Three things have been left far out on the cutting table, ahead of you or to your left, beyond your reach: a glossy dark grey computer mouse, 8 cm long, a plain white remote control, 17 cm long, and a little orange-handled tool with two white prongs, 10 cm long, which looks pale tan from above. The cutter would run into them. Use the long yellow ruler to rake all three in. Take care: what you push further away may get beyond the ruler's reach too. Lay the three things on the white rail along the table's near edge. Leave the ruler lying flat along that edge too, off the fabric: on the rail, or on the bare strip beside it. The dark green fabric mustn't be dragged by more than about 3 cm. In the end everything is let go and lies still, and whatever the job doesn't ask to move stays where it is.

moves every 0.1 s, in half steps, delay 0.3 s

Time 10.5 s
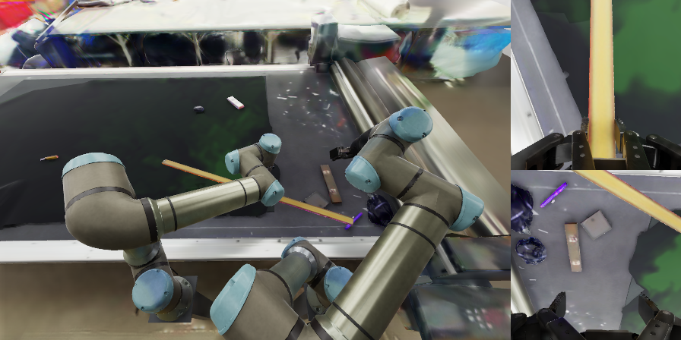C551 R576634373497588548400499497088 L493694382481598504544505590033

L500488639499532488490
L491488647501534487490
L480490652504534489490
L471492658506534489490
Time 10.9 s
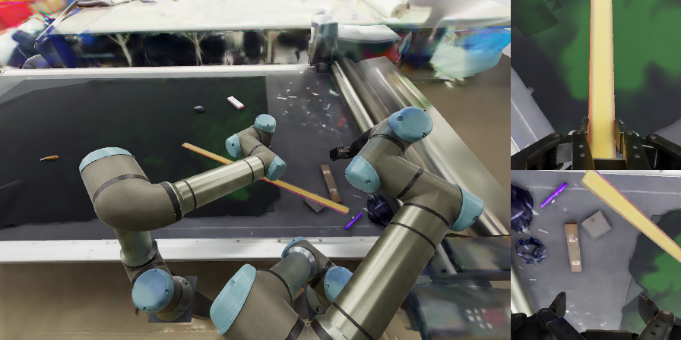C551 R576634373497588548400499497088 L495691404490599505560502580033

L457494659508536490490
L447494661510536490490
L432498660513536493490
L422498658513536493490
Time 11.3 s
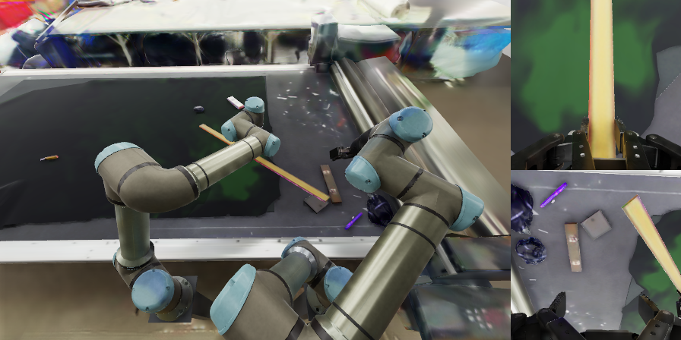C551 R576634373497588548400499497088 L492689432499600509576495565033

L411500656514536497490
L402502650516534497490
L392504644516534501490
L382506636518534500490
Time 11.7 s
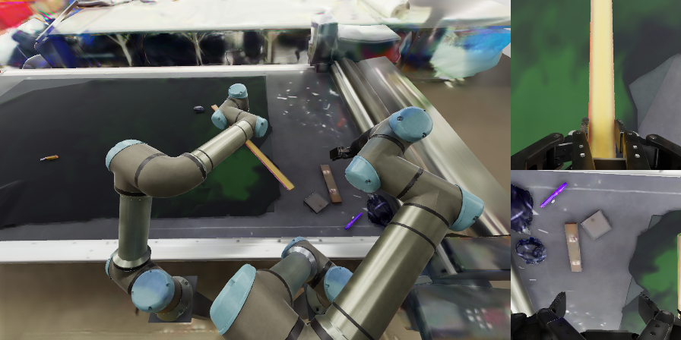C551 R576634373497588548400499497088 L479688460506599516588487546033

L376506627519534504490
L372508618519532504490
L370506608518530506490
L368508598518528506490
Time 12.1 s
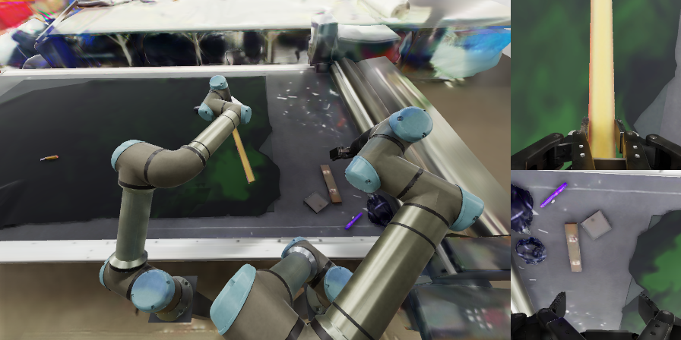C551 R576634373497588548400499497088 L460688486511596525596483524033

L368510588516526509490
L369510578517524511490
L374510568517522511490
L381510557515522511490
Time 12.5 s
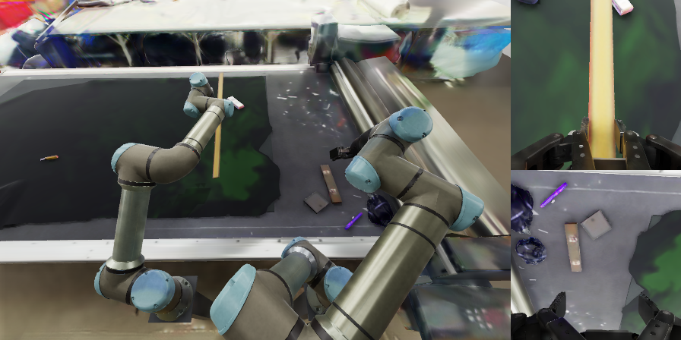C551 R576634373497588548400499497088 L437688505513593533599485504033

L390510549512520510490
L400510540512518510490
L411510532510514508490
L426508526510512508490
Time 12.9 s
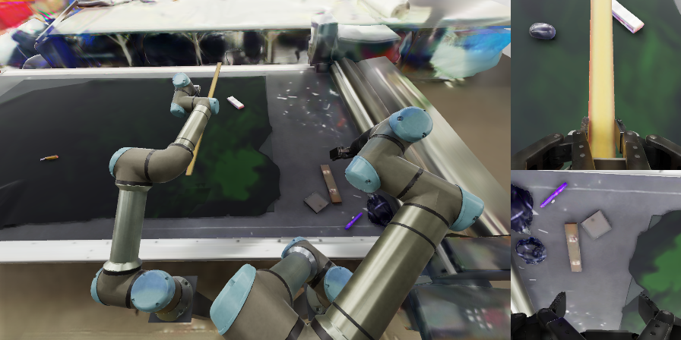C551 R576634373497588548400499497088 L415689517512590541599492489033

L439506519506508507490
L456508514505506505490
L473506508
L489506505
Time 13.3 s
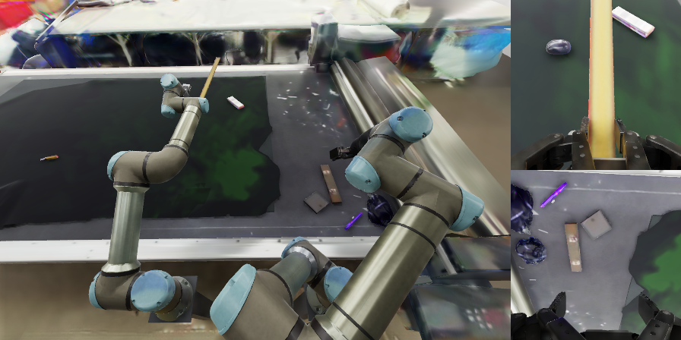C551 R576634373497588548400499497088 L399690523511588546598498479033

L496506501
L498504500
L498506500
L498504500
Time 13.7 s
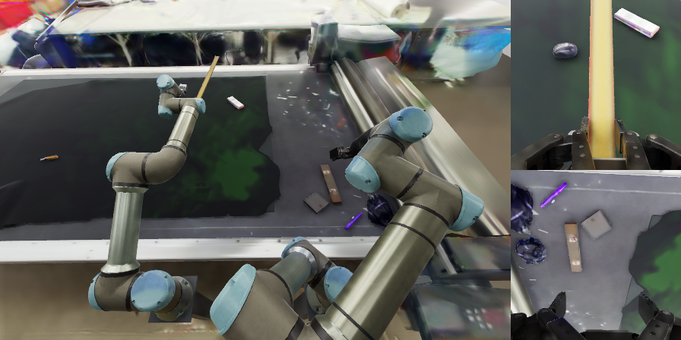C551 R576634373497588548400499497088 L395690524511587547597500478033

L498504500
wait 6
L518584496486498503490
L551736481465494508490
L547718482467494507490
L545698474471496506490
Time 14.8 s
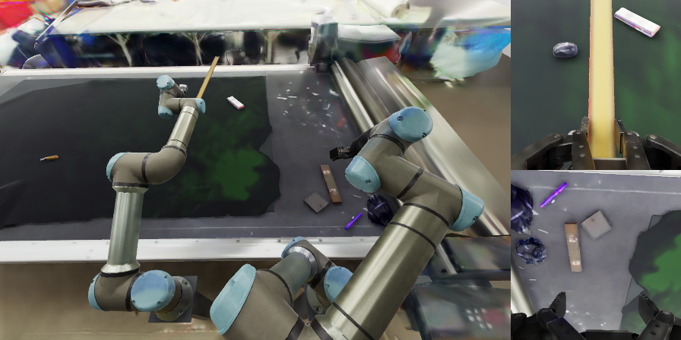C551 R576634373497588548400499497088 L395692524511588547597500478033

L516578488488498503490
L514564491490498502490
hold
hold
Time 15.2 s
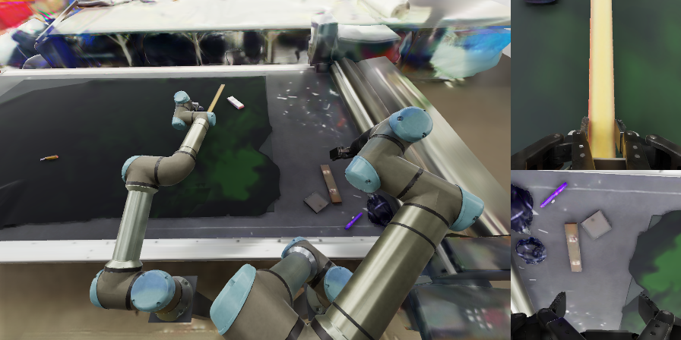C551 R576634373497588548400499497088 L402727521506595530598500480033

hold
hold
L502502500500502500490
L502506500498504500490
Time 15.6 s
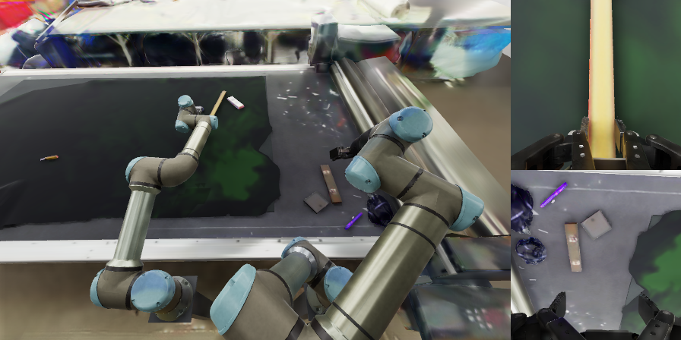C551 R576634373497588548400499497088 L403731520506596528598500481033

L504508499498506500490
L506510499498508500490
L507506496500510500490
L510504498500512500490
L509502496500514500490
L512492499500516500490
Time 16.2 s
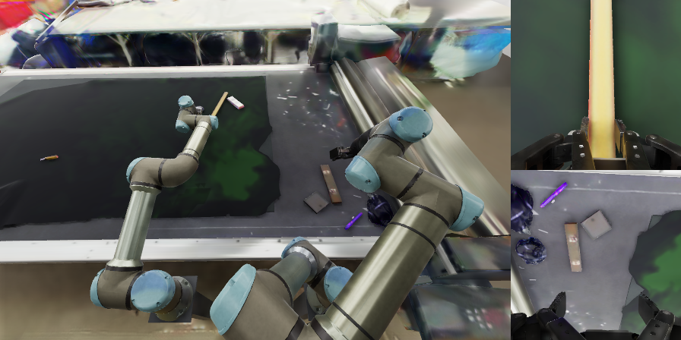C551 R576634373497588548400499497088 L403732520506596527597500477033

L513498495500520500490
L516492497500522500490
L517500492500524500490
L517492494500524500490
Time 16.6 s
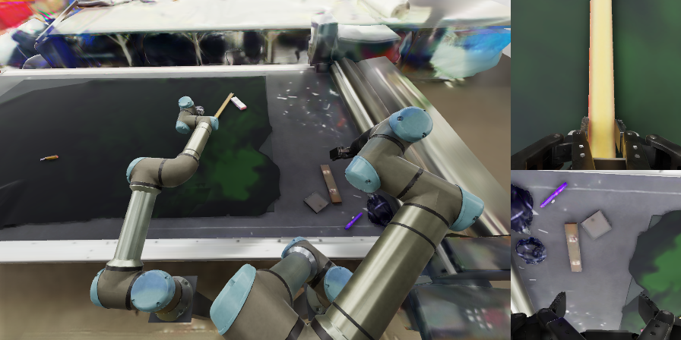C551 R576634373497588548400499497088 L405733519508596526595500469033

L517496492500524500490
L515490495502524500490
L515492493502522500490
L515492493502522498490
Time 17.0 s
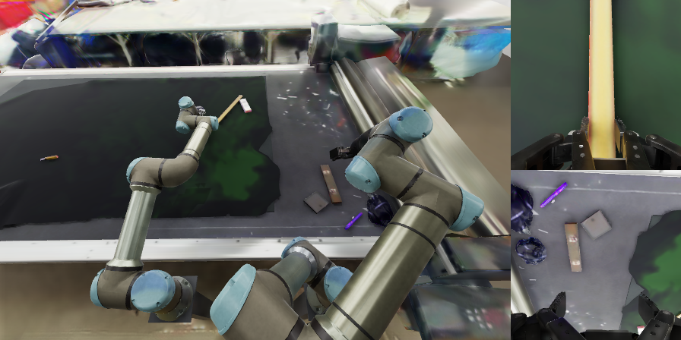C551 R576634373497588548400499497088 L408733518512596524590500455033

L513490493500522498490
L515492493500524500490
L510496492500524500490
L512502489500524500490
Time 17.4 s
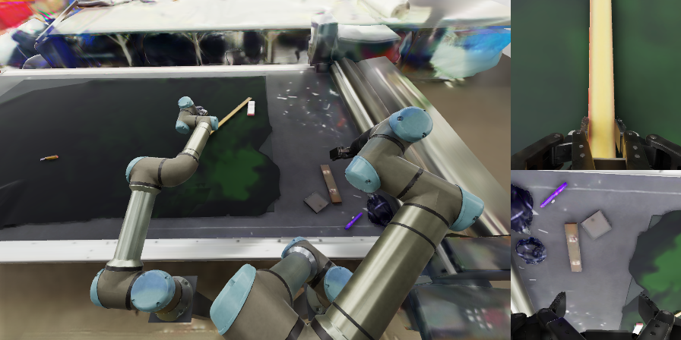C551 R576634373497588548400499497088 L410733517516596522582500443033

L512496489500524500490
L510496490500522500490
L510494490500522500490
L512490489502522500490
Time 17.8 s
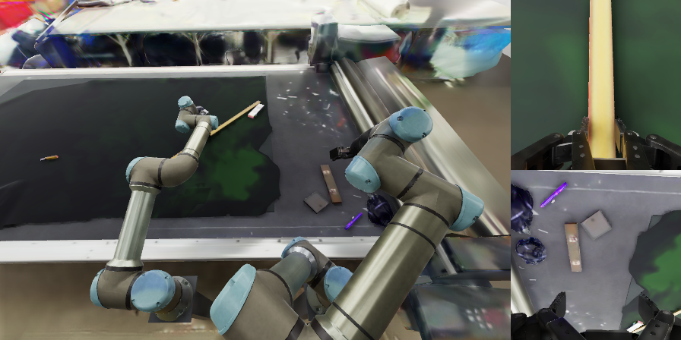C551 R576634373497588548400499497088 L412733515519596520573500432033

L510490490502524500490
L510490488502524500490
L510492490500524500490
L509496486500522500490
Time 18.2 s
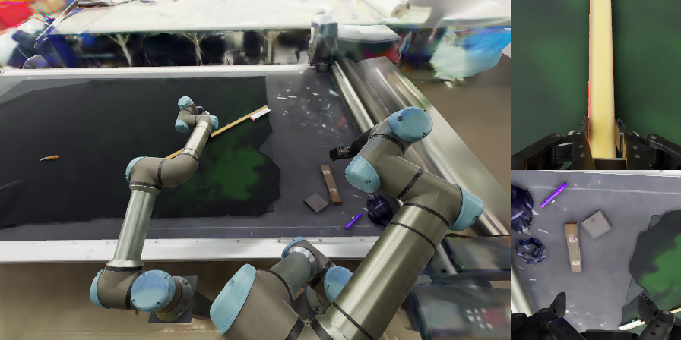C551 R576634373497588548400499497088 L414733513521596517563500422033

L510492488500522500490
L509500484500524498490
L508492488502524500490
L508494488502524500490
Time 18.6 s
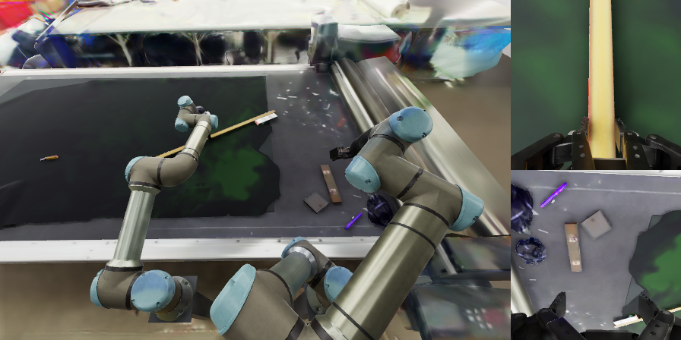C551 R576634373497588548400499497088 L416733511523596514551500414033

L505492487500522500490
L507490486500524500490
L507492486500522500490
L505498485500522500490
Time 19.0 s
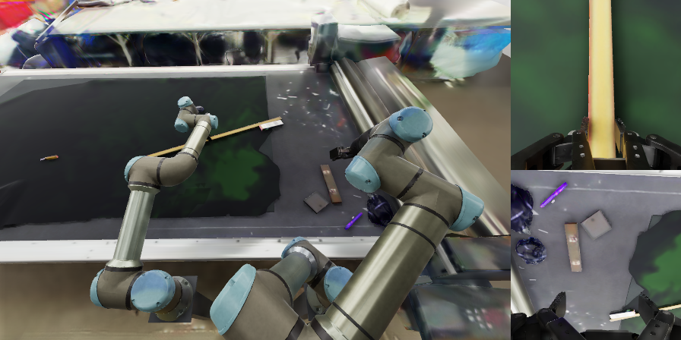C551 R576634373497588548400499497088 L417733508525596510538500407033

L505492487500522498490
L505492485502524498490
L503492487502524500490
L501500484500524500490
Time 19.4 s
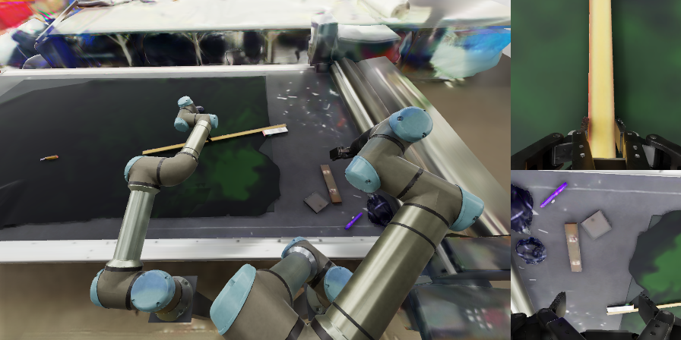C551 R576634373497588548400499497088 L418733505526596506525499403033

L501490487500524500490
L501494485500522500490
L501500484500522500490
L501500484500522500490
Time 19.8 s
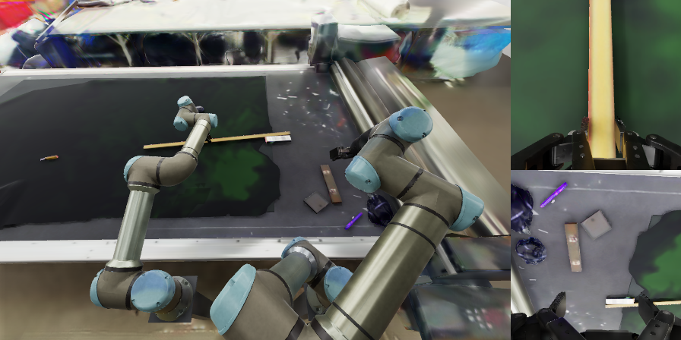C551 R576634373497588548400499497088 L418732503527596502510500400033

L501492485502524500490
L499492486502524500490
L499490486502524500490
L499492484500522500490
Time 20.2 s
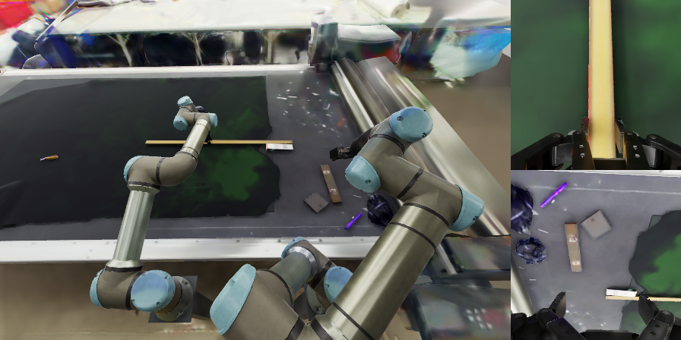C551 R576634373497588548400499497088 L418733500527596498496499400033

L497492486500522500490
L497490486500522500490
L497492488502524500490
L495500485500524500490
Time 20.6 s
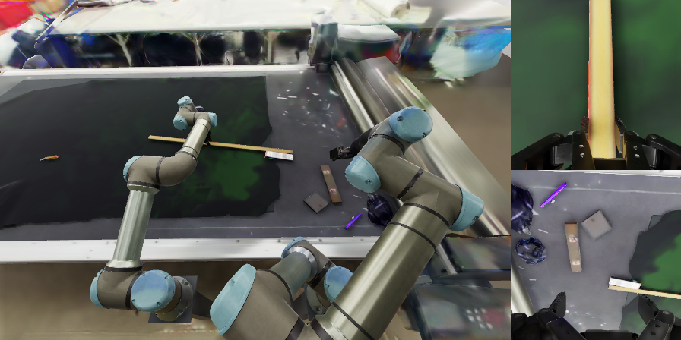C551 R576634373497588548400499497088 L418733497527596494481499402033

L495498487500520500490
L495492489500518500490
L496498493500512500490
L497496495500510500490
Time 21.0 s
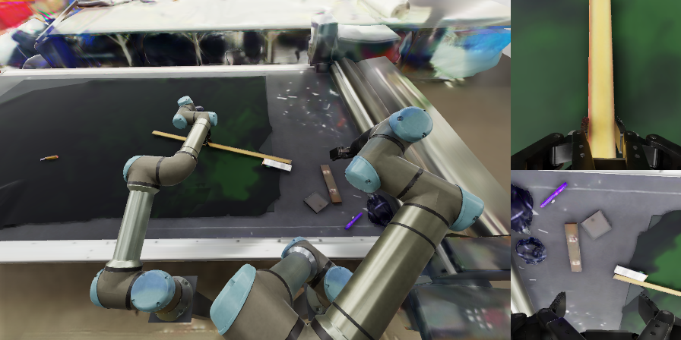C551 R576634373497588548400499497088 L417733495526596491467500406033

L500484498499502496490
L500476498499500494490
L501470504499490494490
L500474508499484496490
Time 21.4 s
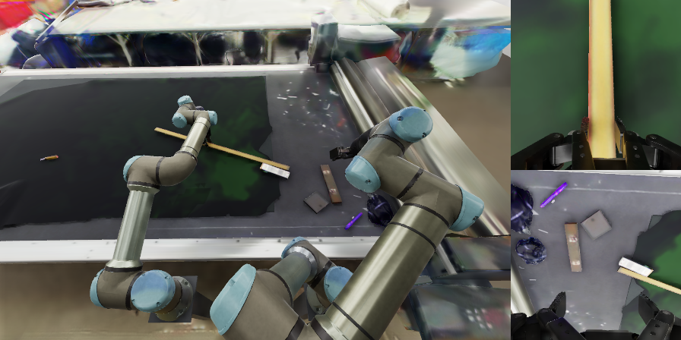C551 R576634373497588548400499497088 L417732493525596489460499408033

L501468514500472498490
L502460518501466496490
L503450522501462496490
L503450522501462496490
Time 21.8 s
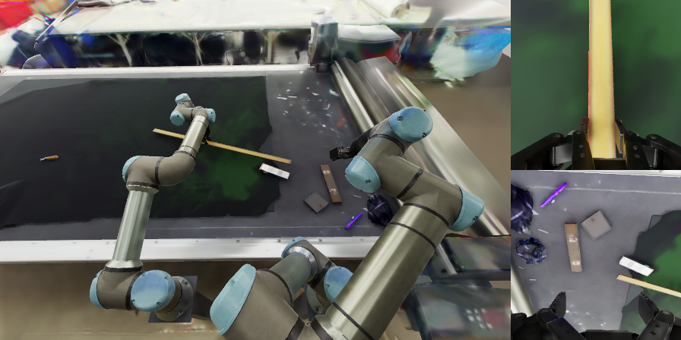C551 R576634373497588548400499497088 L417728494529595489466499406033

L503450522500462498490
L502448520502462498490
L502448520501462496490
L502448520501462496490
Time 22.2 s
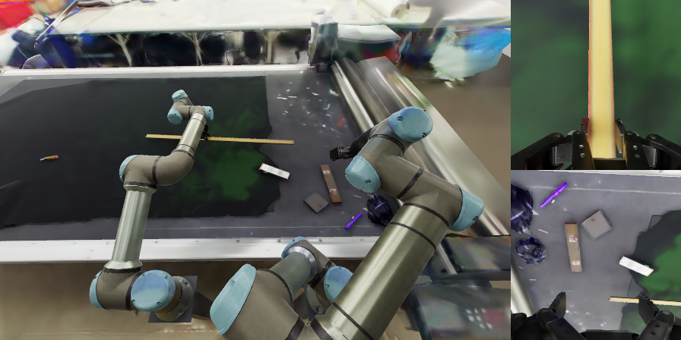C551 R576634373497588548400499497088 L417721497532595496489500401033

L502456518499466496490
L501462516500472498490
L502474510502486498490
L501482506502494500490
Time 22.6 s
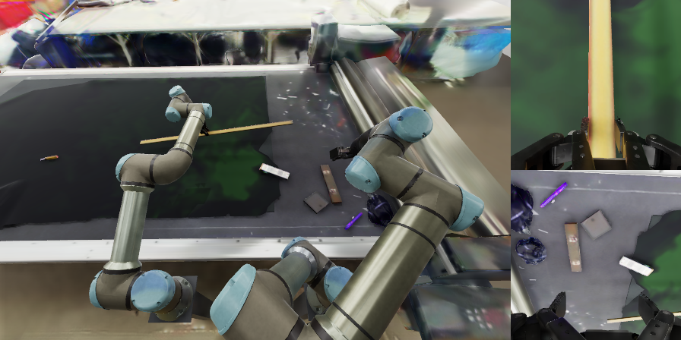C551 R576634373497588548400499497088 L418714501534594504512500401033

L500490500
L500492500
L500492500
L500492500
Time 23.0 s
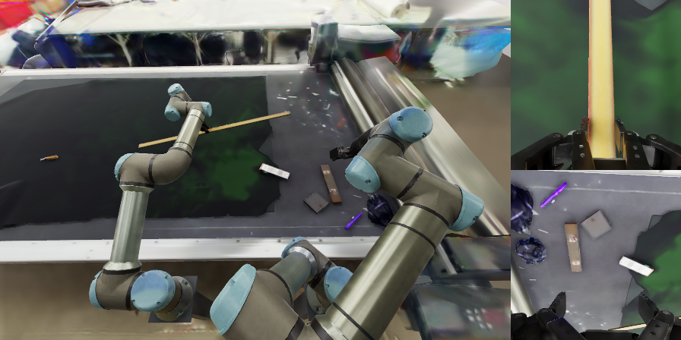C551 R576634373497588548400499497088 L418711502534594507521499402033

L500494500
hold
hold
hold
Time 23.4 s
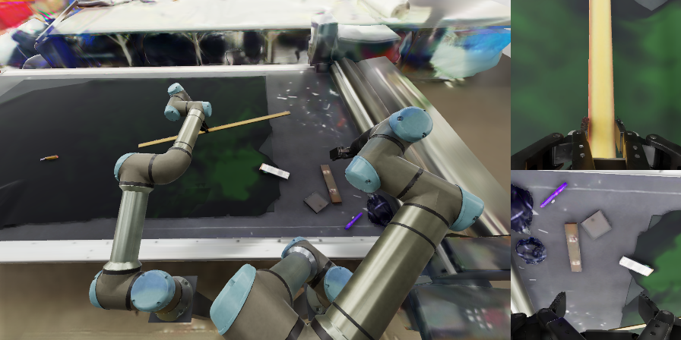C551 R576634373497588548400499497088 L418710502534594507522499402033

L486498503500496500490
L447490511502482500490
L390480520504462499490
L329470525503444497490
L288460522505430497490
L258454516507422494490
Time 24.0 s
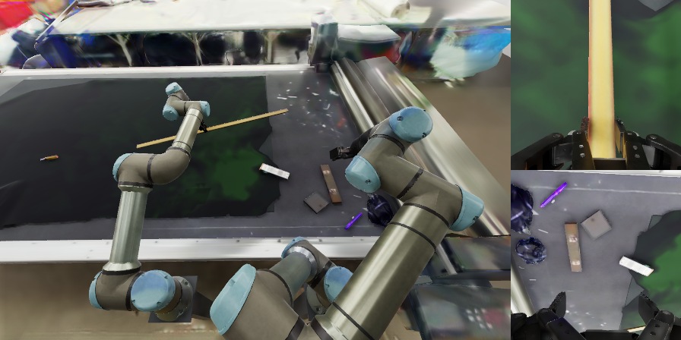C551 R576634373497588548400499497088 L413709504534594510528500404033

L245456502507418492490
L242446491508420490490
L258448479510424490490
L287454471510432492490
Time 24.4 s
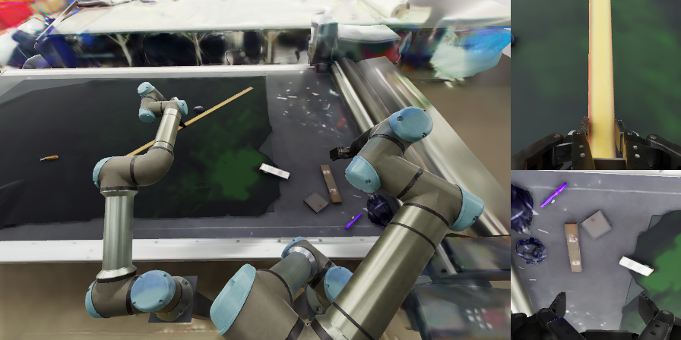C551 R576634373497588548400499497088 L375702507528592527565502424033

L334464469509448494490
L395476478505466495490
L452490488502486498490
L487498497
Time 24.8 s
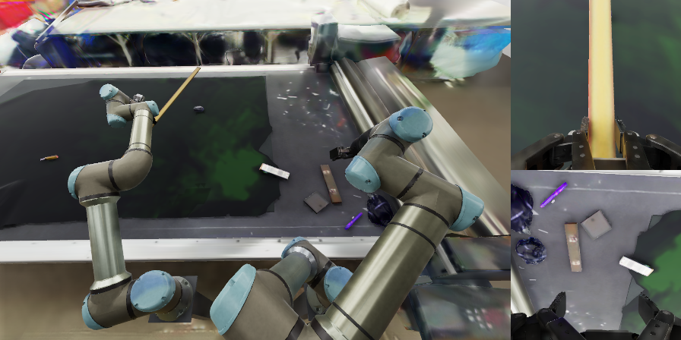C551 R576634373497588548400499497088 L334693503517589543592501461033

hold
hold
hold
hold
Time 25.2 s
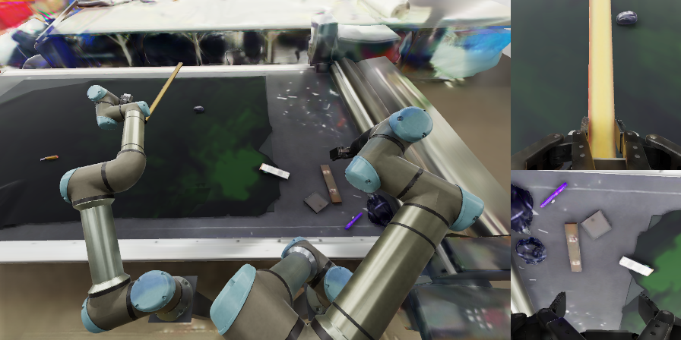C551 R576634373497588548400499497088 L325690501514588546596500471033

hold
hold
hold
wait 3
L523582511488498503490
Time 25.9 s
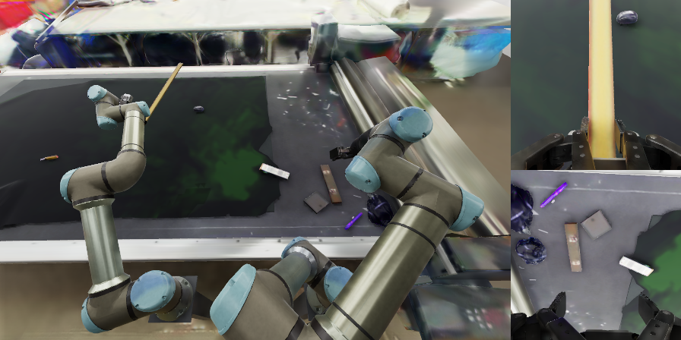C551 R576634373497588548400499497088 L325691501514588546596500471033

L567736524465496510490
L564720521467496509490
L564702511470498511490
L525578501489500505490
L523560501490500502490
hold
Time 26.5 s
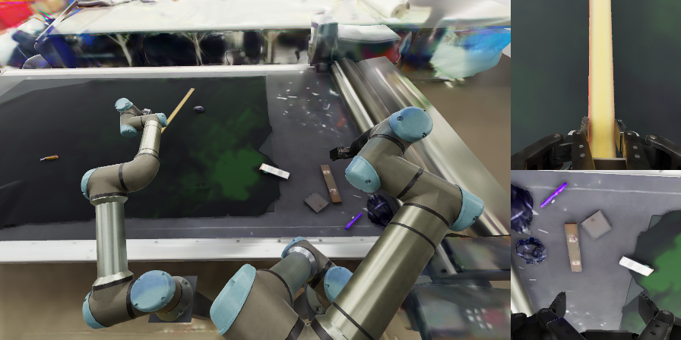C551 R576634373497588548400499497088 L333722504509595531596500473033

L500496502
hold
hold
hold
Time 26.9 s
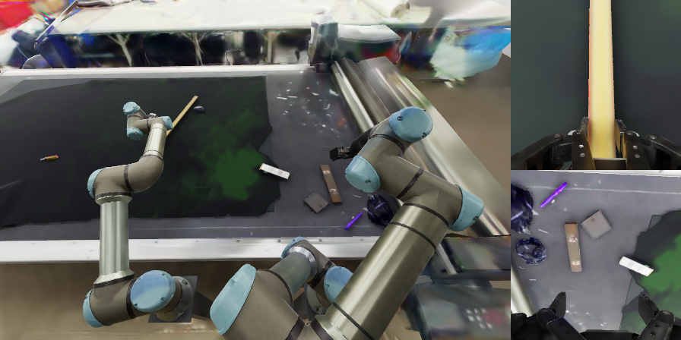C551 R576634373497588548400499497088 L336730504508596526596500473033

hold
L502504500500502500490
L502508500498504500490
L504510499498506500490
L506510499498508500490
L508506498500510500490
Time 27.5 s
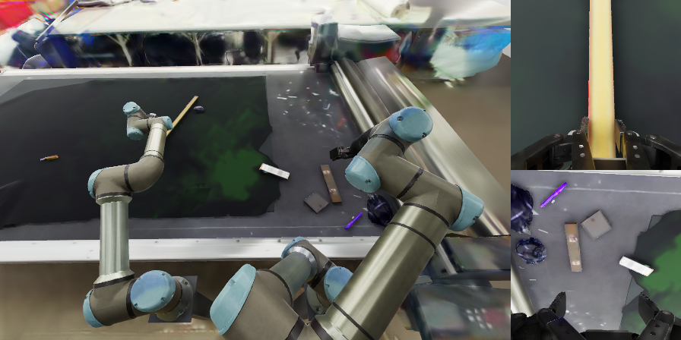C551 R576634373497588548400499497088 L336731504508596526596499472033

L510502498500512500490
L512500497500514500490
L511498495500516502490
L513496495500520502490
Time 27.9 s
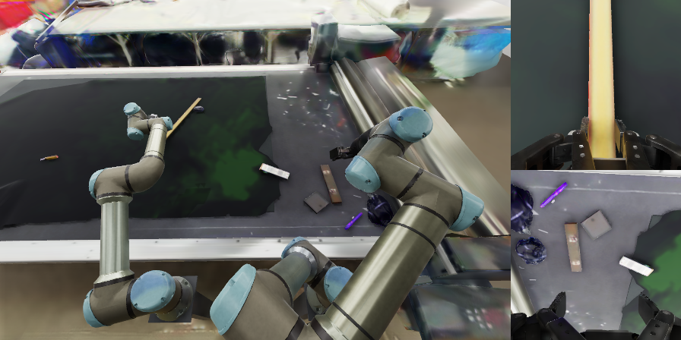C551 R576634373497588548400499497088 L337732504509596525595499468033

L515494495500522500490
L518492496502524500490
L515494495502524500490
L515498493500524500490
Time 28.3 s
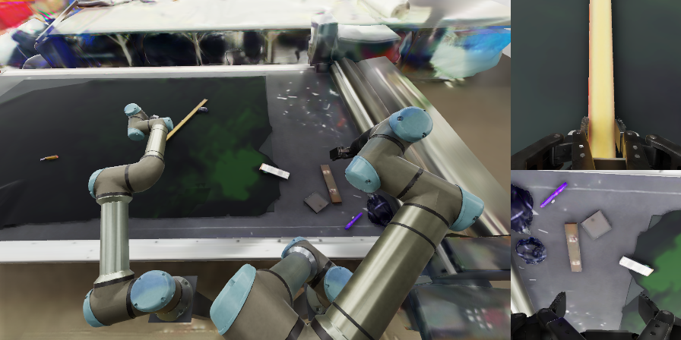C551 R576634373497588548400499497088 L339733503511597524591500458033

L513490495500524500490
L513492493500522500490
L512502491500522500490
L514500489500522500490
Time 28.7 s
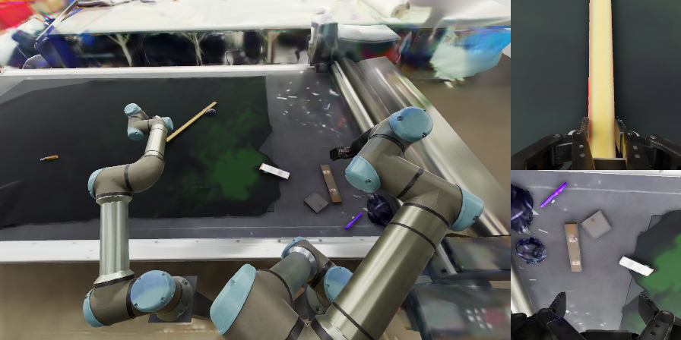C551 R576634373497588548400499497088 L341733502515596522583500445033

L512492491502524500490
L512490491502524500490
L512492491500524500490
L510492490500524500490
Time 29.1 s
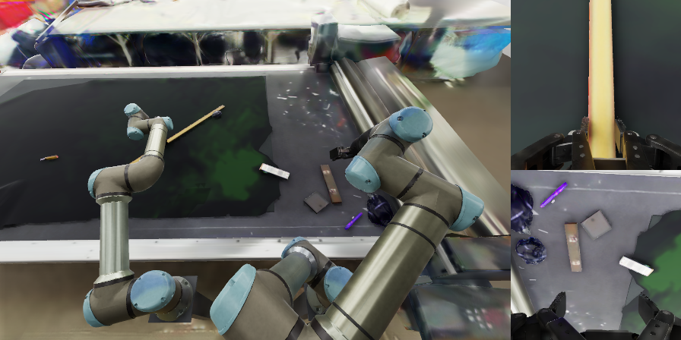C551 R576634373497588548400499497088 L343733500518596519575499434033

L510490490500524502490
L510496490502522500490
L510494488500522500490
L510492490502522500490
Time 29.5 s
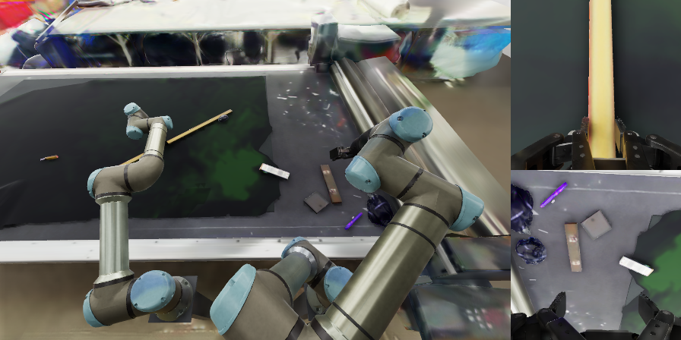C551 R576634373497588548400499497088 L345733498521596516564499423033

L508492488500524500490
L510496488500524500490
L508492488500524500490
L507500486500522500490
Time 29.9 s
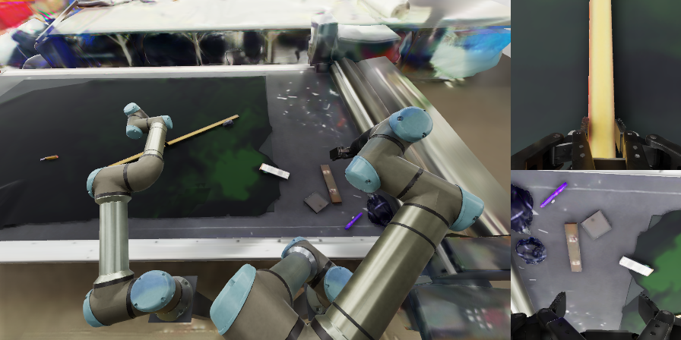C551 R576634373497588548400499497088 L347733496523596514553499415033

L507498486500522500490
L505494487502524500490
L505492487502524500490
L505492487502524500490
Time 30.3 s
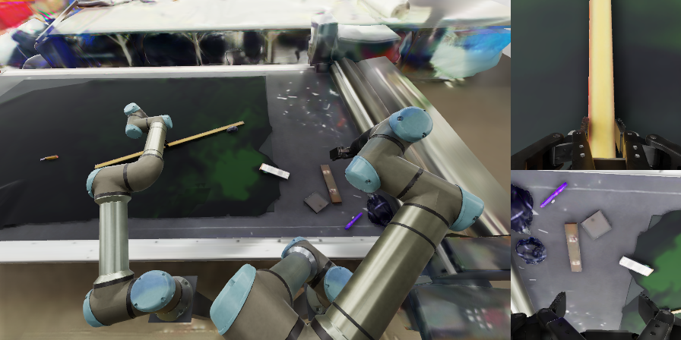C551 R576634373497588548400499497088 L348733493525596510540499408033

L505492487500522502490
L503492487500524502490
L503492485500524500490
L503492487500524500490
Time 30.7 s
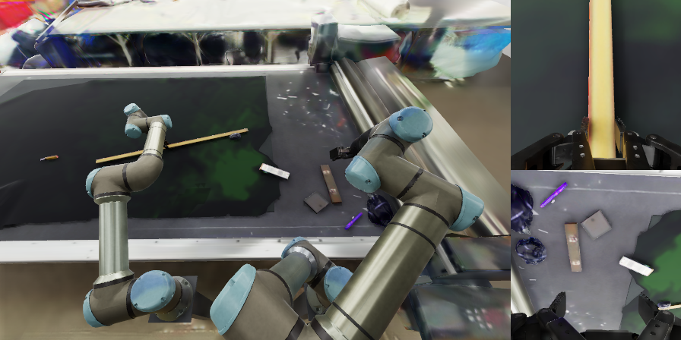C551 R576634373497588548400499497088 L349733491527596506526499404033

L503498485500522500490
L501500487500520500490
L501500487500518500490
L501494494502512500490
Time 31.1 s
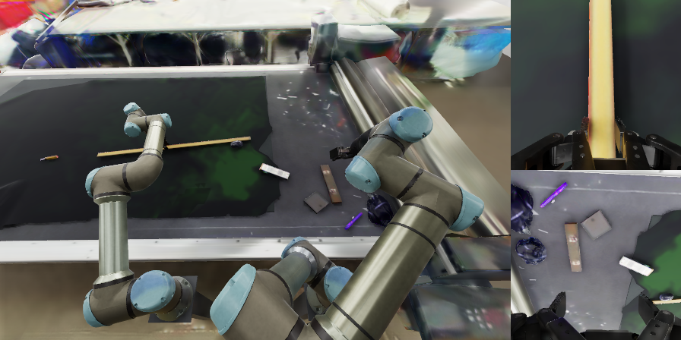C551 R576634373497588548400499497088 L350732488527596503512499401033

L501498494500508500490
L500482498502502498490
L500466500501500496490
L499464504501492496490
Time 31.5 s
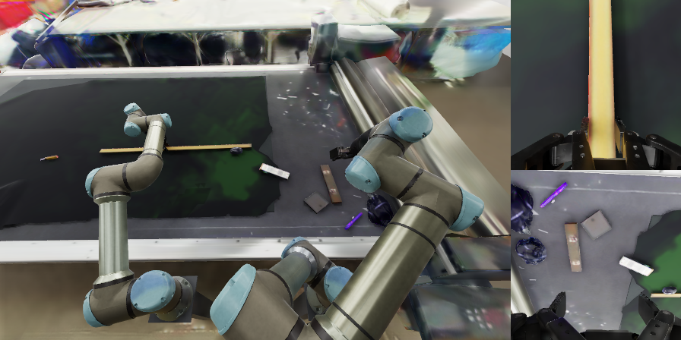C551 R576634373497588548400499497088 L350733486527596500502499400033

L498460509502488498490
L498458511502478498490
L499444515501472496490
L499438516503468495490
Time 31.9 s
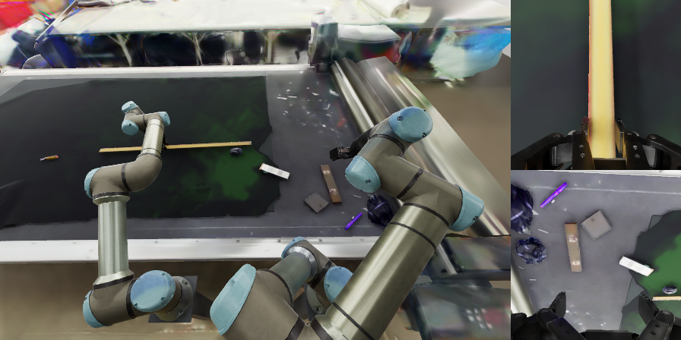C551 R576634373497588548400499497088 L350729486529596500504499400033

L498440517501468496490
L497442515502470498490
L498438517502468498490
L499448513502474498490
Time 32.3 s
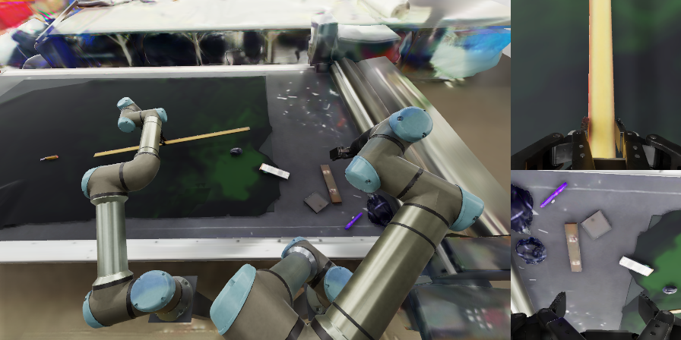C551 R576634373497588548400499497088 L350721488531595506520499402033

L498454511503478497490
L499472506502488498490
L499484504502494500490
L500492502
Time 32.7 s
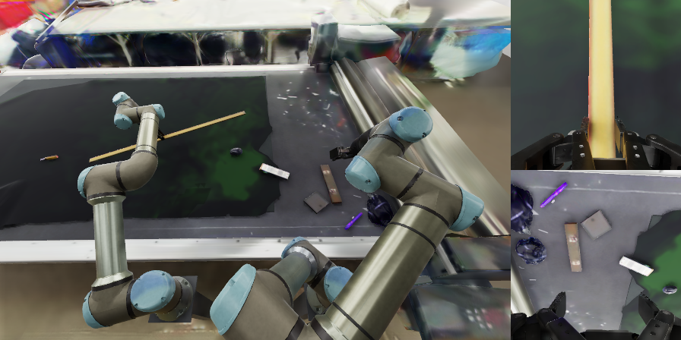C551 R576634373497588548400499497088 L350712491531594512538499407033

hold
hold
L500492502
L500494502
